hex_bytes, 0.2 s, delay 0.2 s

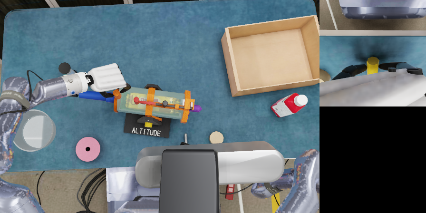R 107 1111 15, -3 97 26, -100 -2 -6, 20, tips -30 83 144, -33 118 144, -39 82 102, -49 85 83, -67 89 77. L -144 899 199, 20 87 -45, 92 0 40, 22, tips 38 82 140, 43 120 138, 48 81 97, 58 84 76, 74 85 68. Camera 1124, 0 99 17, 100 0 0

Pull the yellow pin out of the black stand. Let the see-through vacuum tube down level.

7F68067F37F181281292C8008008007FF80E8048008008008008008008008008008048027FF80A8007F88A180080080080080C802800800800800800800800800800
